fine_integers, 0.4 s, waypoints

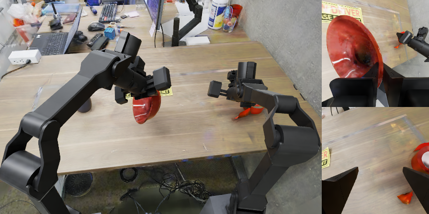R 433 -342 101, 69 -8 -72, -28 -95 -16, 86. L 342 -29 240, 29 -56 -78, -22 -83 52, 3. Camera -120 15 723, 64 -9 -76, -14 -99 0
43342,-34181,10077,-28286,5020,-11464,8590,34234,-2942,23977,25131,-1665,4632,265

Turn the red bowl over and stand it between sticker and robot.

39429,-45829,6542,-30868,7783,-6555,8564,34238,-2943,23988,25129,-1652,4631,0
